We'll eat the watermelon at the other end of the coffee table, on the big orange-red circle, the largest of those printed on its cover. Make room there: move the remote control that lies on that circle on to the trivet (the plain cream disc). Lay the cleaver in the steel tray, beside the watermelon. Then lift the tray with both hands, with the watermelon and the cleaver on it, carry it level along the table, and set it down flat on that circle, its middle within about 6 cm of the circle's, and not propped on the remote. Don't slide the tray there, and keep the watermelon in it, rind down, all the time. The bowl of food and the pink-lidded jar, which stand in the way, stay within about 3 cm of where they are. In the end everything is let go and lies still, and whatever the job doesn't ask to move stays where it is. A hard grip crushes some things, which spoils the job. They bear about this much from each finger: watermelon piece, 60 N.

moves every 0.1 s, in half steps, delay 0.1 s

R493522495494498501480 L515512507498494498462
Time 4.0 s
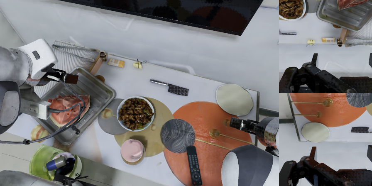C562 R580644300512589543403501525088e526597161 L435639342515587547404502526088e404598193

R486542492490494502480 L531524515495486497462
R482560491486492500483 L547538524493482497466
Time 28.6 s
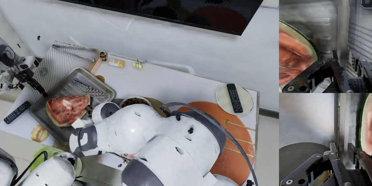C562 R441731339464589529430454555027e513595268 L375731369537588471431548554027e382600298

R493516505 L503516495
R493514507 L504516497
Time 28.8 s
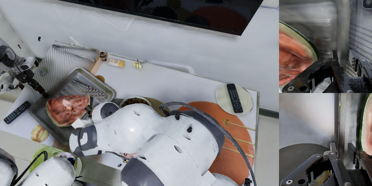C562 R441732339464589529430454555027e513595268 L375732369537588470431548554027e382600298

R495508505502500502473 L500510500500500500473
R496502503502500502473 L498506502500500500473
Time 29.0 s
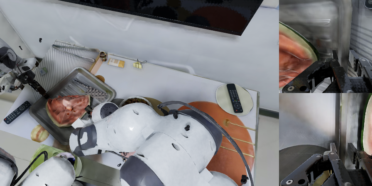C562 R440733339464589529430454555025e513596269 L376733368537588471431548554026e382601298

R498502500500500500476 L496502503500500500477
R500502502500500500486 L498502500500500500486
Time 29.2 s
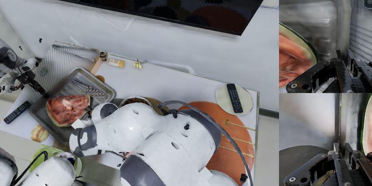C562 R440733339463588529430453554014e513597270 L376734368537588471431547554014e382601298

R498500502500500500486 L496496503500500500486
R498500502500502500486 L496496503500500500486
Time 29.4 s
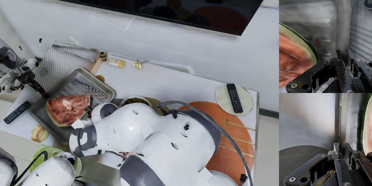C562 R440733339463588529430453554014e512597270 L376734368537588471431547554014e382601298

L496496503
L496496503
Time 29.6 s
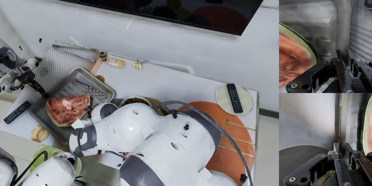C562 R440733339464588529430453554014e512597269 L376734368537588471431547554014e382601298

L498496502
L498496500
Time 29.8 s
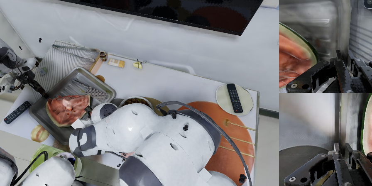C562 R440733339464588529430453555014e512597269 L376734368537588471431548554014e382601298

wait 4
R502486500 L500482500
R502470500 L500468500
R510444498 L508446497
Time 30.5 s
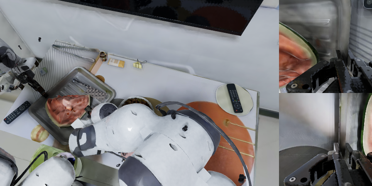C562 R440733340464588529431453555015e512596268 L375732368537588471431548554014e383600298

R515426495 L513438496
R527416491 L525428490
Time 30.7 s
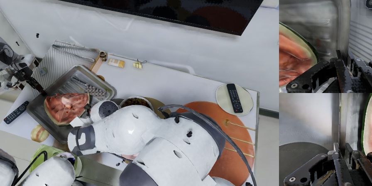C562 R441727340464588529431453555015e513593265 L376726368537588471431548554014e385597296

R531412489 L529424489
R540412487 L538424485
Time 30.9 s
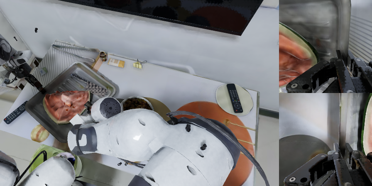C562 R443719339464589529431453555015e517587259 L379718368538588471431548554014e388592293

R544416486 L542426485
R564428481 L559438480
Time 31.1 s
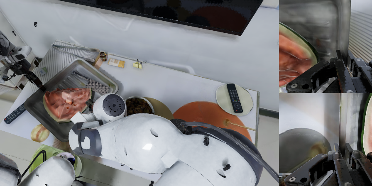C562 R447711337464589529431453555015e521582253 L383709366537588471431548554014e393587289

R579436476 L577448475
R585460475 L581472474
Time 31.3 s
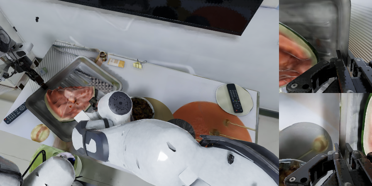C562 R454704335464589529431454555015e526577246 L390702364538588471431548554014e398583286

R573480477 L571490476
R560492484 L555504480
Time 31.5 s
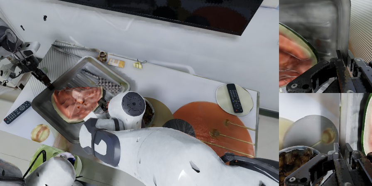C562 R461701333464589529431454556015e530575241 L397699362538588470431548554014e403580283

R562492483 L560504482
R568488482 L566498481
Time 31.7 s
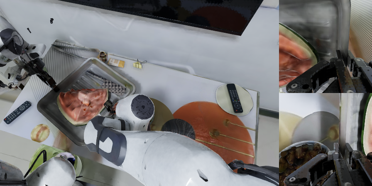C562 R467702331464589529431454556015e532574238 L403700360538588470431548554014e406578281

R566488483 L564500481
R564490483 L561504479
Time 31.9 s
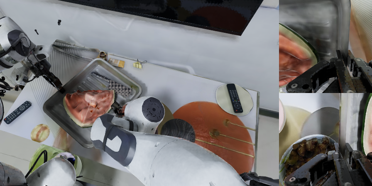C562 R475701329464589529431454556015e534572234 L410699358538588470431548554014e410577279

R566490483 L562504481
R566490485 L564502481
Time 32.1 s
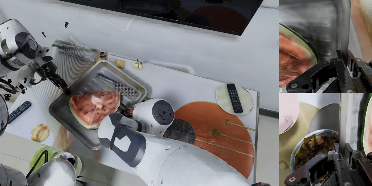C562 R483701326464589529431454556015e536571229 L418699355538588470431548554014e414575277

R564490485 L562502481
R562490485 L560502482
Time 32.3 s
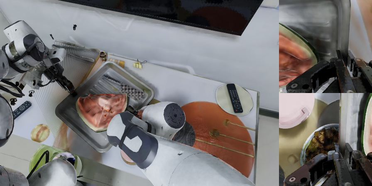C562 R490701324464589529431454556015e539571226 L426699353538588470431548554014e418574274

R564490483 L562504481
R568490484502498502490 L564502481
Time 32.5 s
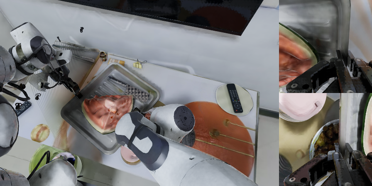C562 R496701322464589529431454556015e541570222 L432699351538588470431548554014e421573272

R566490485 L561502479
R564490485 L562502481
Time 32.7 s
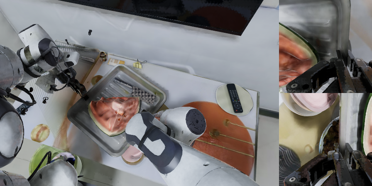C562 R504701320463589528431454556015e543570218 L439699349538588470431548554014e424573270

R564490485 L562504481
R566490485 L562504481
